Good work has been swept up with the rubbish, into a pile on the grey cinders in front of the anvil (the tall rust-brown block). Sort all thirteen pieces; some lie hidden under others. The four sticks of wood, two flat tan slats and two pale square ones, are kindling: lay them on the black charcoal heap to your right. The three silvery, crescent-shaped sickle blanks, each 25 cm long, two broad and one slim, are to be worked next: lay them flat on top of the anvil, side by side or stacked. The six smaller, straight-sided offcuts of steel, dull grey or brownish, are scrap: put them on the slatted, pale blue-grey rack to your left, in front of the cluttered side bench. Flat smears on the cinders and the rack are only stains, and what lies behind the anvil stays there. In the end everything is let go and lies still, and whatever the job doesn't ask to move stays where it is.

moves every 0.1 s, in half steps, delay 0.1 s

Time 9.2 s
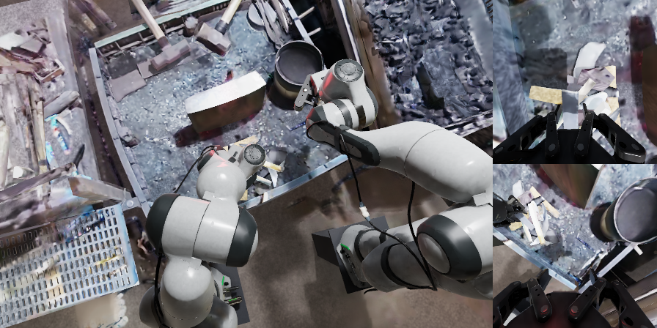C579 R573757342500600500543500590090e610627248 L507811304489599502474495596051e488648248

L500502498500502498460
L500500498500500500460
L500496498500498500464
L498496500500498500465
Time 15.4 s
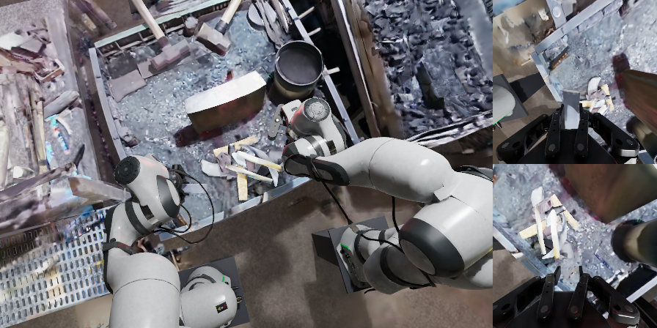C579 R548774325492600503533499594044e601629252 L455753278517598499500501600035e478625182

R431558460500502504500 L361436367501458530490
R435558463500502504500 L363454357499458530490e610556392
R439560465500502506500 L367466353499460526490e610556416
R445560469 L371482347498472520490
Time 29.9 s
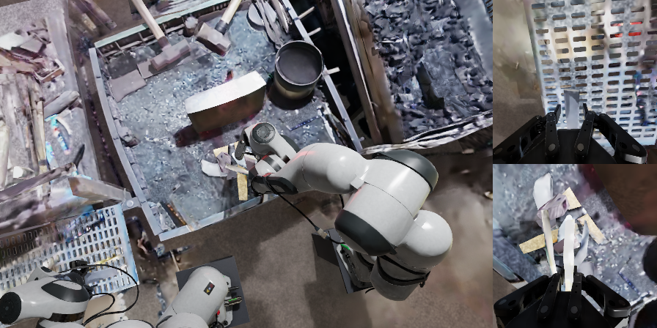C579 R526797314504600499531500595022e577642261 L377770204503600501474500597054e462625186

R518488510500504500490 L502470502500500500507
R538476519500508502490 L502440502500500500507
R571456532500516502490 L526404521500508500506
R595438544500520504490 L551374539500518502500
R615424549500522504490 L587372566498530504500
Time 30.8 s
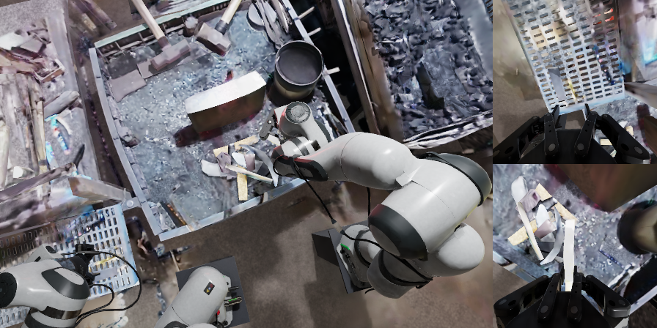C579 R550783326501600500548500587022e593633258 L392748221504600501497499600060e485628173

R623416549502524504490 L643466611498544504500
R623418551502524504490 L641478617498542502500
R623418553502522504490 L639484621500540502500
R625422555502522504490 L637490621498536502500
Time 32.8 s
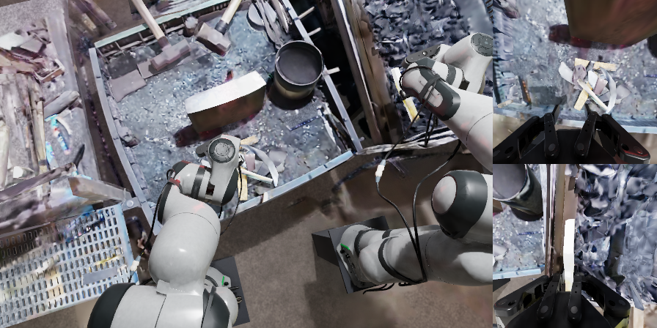C579 R655751363500600507594497535022e621629258 L493774298497600501588502548060e476628214

R604540572498520496490 L608600586498552496500
R581554562498512498490 L588600572498544498500
R561564555498506498490 L573598562498538500500
R535566547 L545592549500526502500
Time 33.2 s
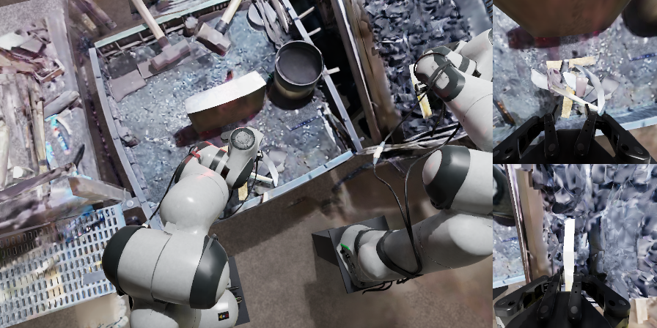C579 R670755368502600506597496525022e621634269 L510787308501600499597499525060e475636235

R519562544 L525584539502516504500
R509550542 L509570528502510504500
R507542542504498498490 L498556520502506506500
R505532540506498498490 L494542516504502506500
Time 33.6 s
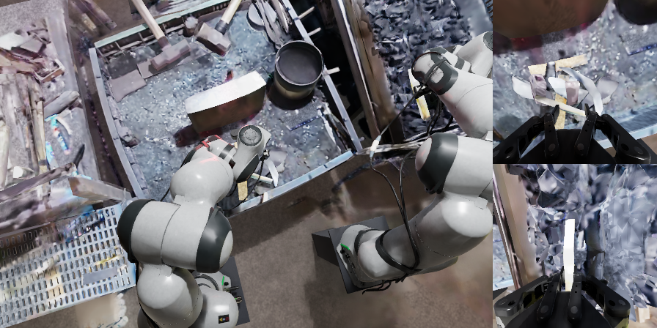C579 R673764369502600503597497524022e621638276 L515799312502600498598498517060e476645246

R507528538506496498490 L494534514504502506500
R507524538506496498490 L494526512504500506500
R507522536506496498490 L496522510504500506500
R509518536506498498490 L496518510504500506500
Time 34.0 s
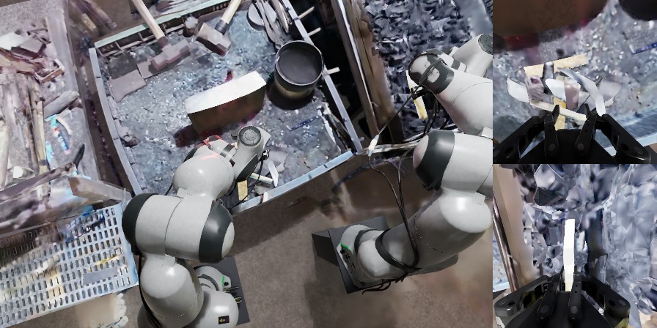C579 R673767369502600503597497524022e621640278 L515803312503600498599498517060e476648249

R507514534506498498490 L496514510504500506500
R507512534506498498490 L496512510504500506500
R507510534506498498490 L494510510504500506500
R507510534506498498490 L494508508504500506500
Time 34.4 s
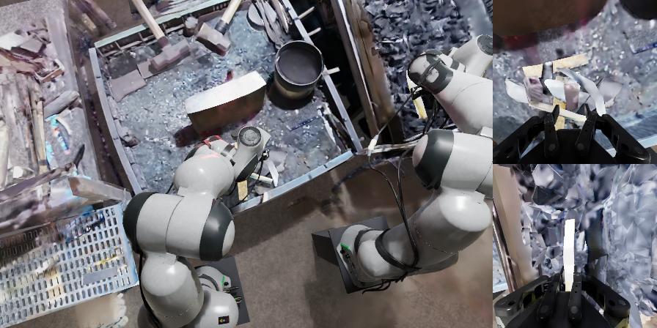C579 R673767370502600504597497524022e621640278 L515804313502600498599498516060e477648250

R507510530 L496508506
R506508522 L500506504
R504506514 L500504502
R502502506
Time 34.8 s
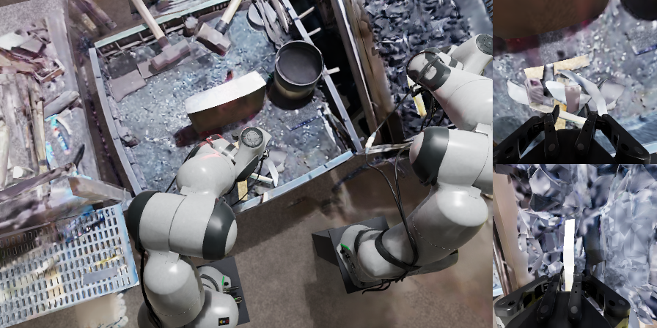C579 R674769373503600506597496524022e620642280 L514805313500600499599500516060e478649251

hold
hold
hold
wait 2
R500500500500500500518 L500504500
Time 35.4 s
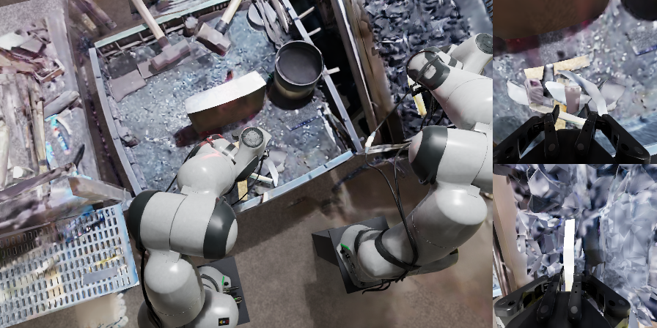C579 R674769374503600506597496524022e620642281 L514805314500600500599500516060e478649251

R500500500500500500518 L502510502
R500500500500500500518 L504514504
R498500498500500500509 L504520506
R498498496 L506522506
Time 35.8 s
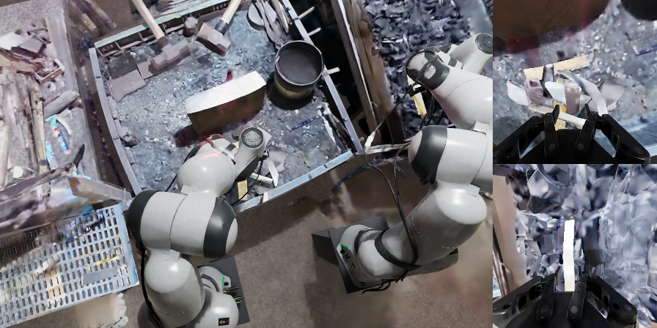C579 R674769374503600506597495524040e620642281 L514806314500600500599500516060e478650251

R498496496 L506524504
R498494496 L506524504
R498492496 L504524502
R498490496 L502524502
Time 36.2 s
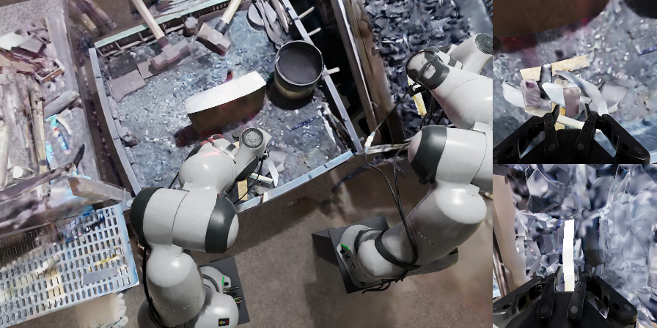C579 R674769374503600506597495524040e620642281 L515809314500600500599500516060e478652253

R498490496 L502522502
R498490496 L502518502
R498488494 L502518504
R498486494 L502518504
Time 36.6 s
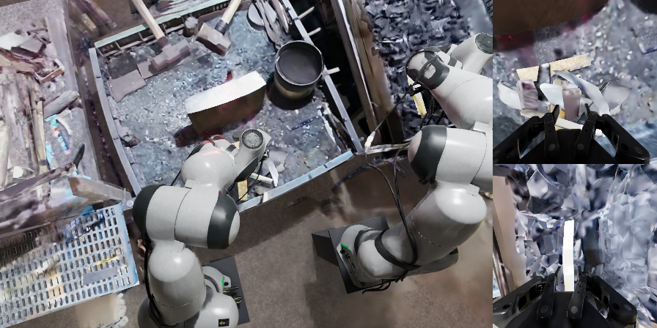C579 R674769374503600506597495524040e620642281 L515812314500600499599500516060e479654255

R498484494 L502520504
R496484494 L502522502
R496482492 L502520502
R494480490 L502516502
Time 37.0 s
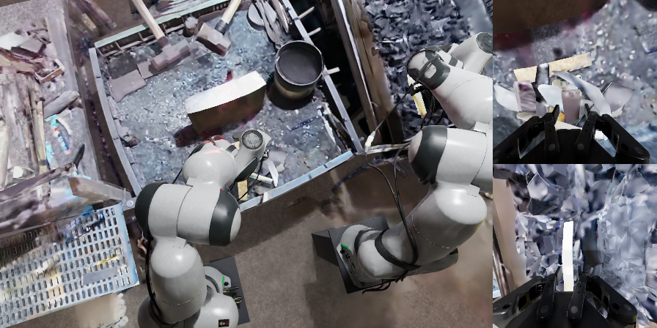C579 R674768375503600507597495524040e620642281 L515814314500600499599500516060e479656256

R494478490 L502512502
R494476488 L502510502
R494476488 L502510502
R494476486 L502510502
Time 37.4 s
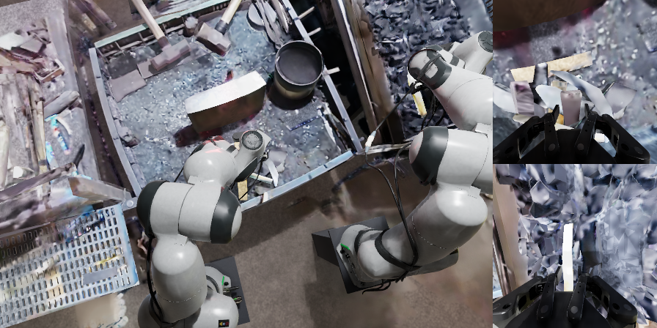C579 R674766375503600508597495524040e620642280 L515816314500600499599500516060e480657257

R496476484 L502510502
R496476484 L502512502
R496476484494500500500 L502512502
R496476484494498500500 L502514502
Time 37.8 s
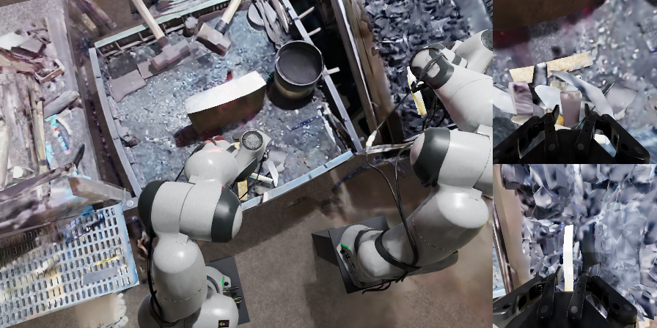C579 R674764376503600509597495524040e620641279 L515817314500600499599500516060e480657257

R498480484494498500500 L502514502
R498484482494500498500 L502512500
R500500500500500500500 L500500500
R500500500
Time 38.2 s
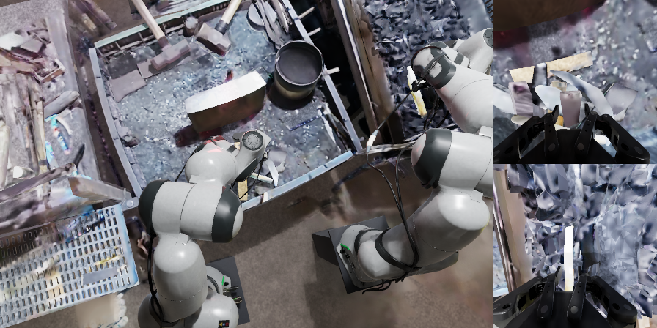C579 R674763376502600509597496524040e620640279 L515817314500600500599500516060e480657258

hold
hold
L500500500500500500460
L500500500500500500460
L500500500500500500460
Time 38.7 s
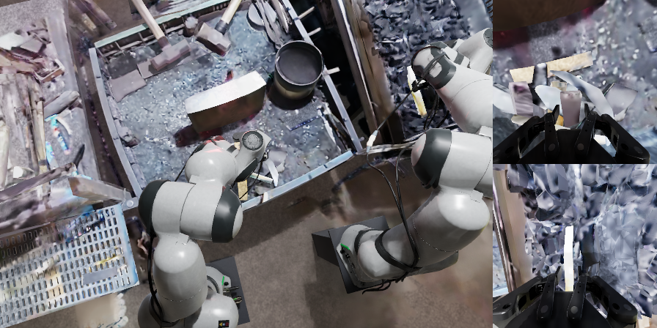C579 R674763376502600509597496524040e620640279 L515817315500600500599500516052e480657257

L502498494500500500470
L502498494500500500472
L502498494500500500472
L502498494500500500472
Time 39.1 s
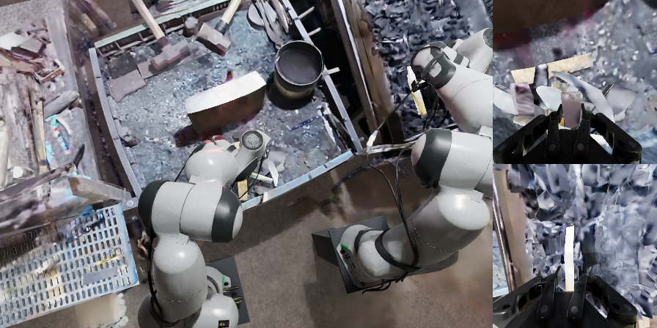C579 R674763376502600509597496525040e620640279 L514816315500600500599500516043e480657257

L502498494
L502498494
L502498494
L502498494
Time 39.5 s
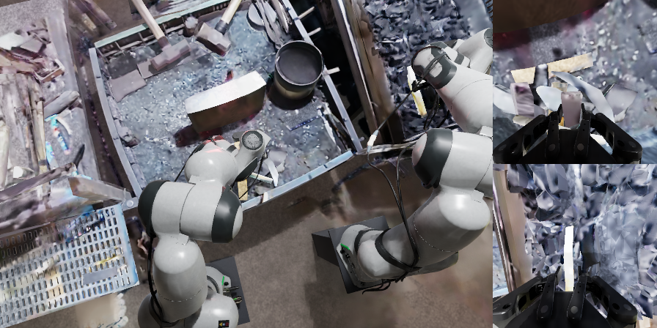C579 R674763376502600509597496524040e621640279 L515816315500600500599500517043e480657257

L502498494
L502496494
L500492494
L498492496
L500500500
hold
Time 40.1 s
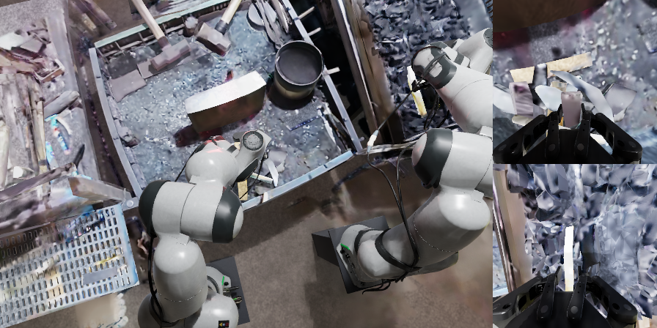C579 R674763376502600509597496525040e621640279 L515817315500600500599500516043e481657257

hold
hold
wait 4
L500462500
L500424500
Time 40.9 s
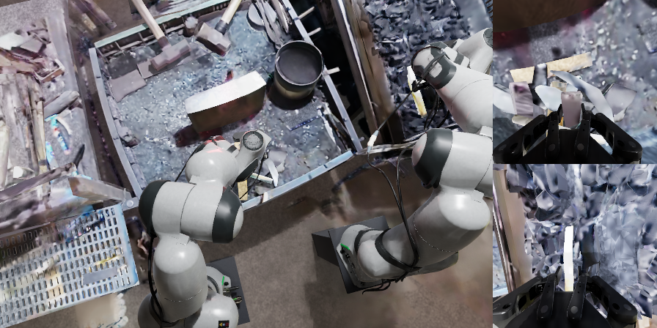C579 R674763376502600509597496524040e621640279 L515817315500600500599500516043e480657257

L500386500
L496352498
L490372494
L484406488
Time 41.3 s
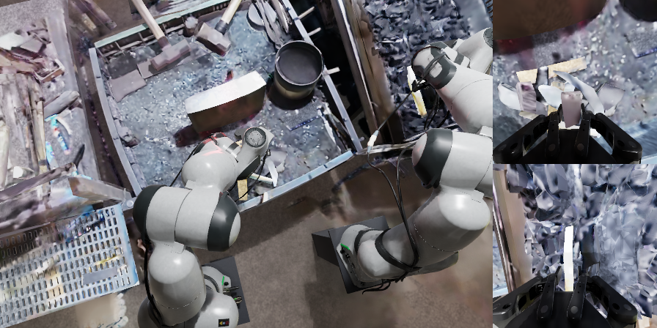C579 R674763376502600509597496524040e621640279 L517807316500600501599500517043e479652253

L484446482
L488472482494502498490
L494484484492502496490
L494484494494502498490
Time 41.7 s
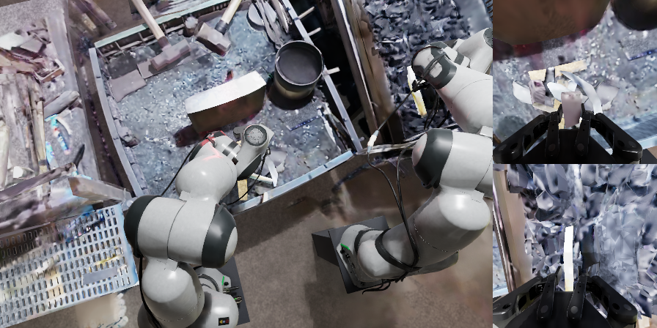C579 R674763376502600509597495524040e621640279 L516800315499600501598501518043e478646248

L496482500
L498484504
L502488504
L502494502
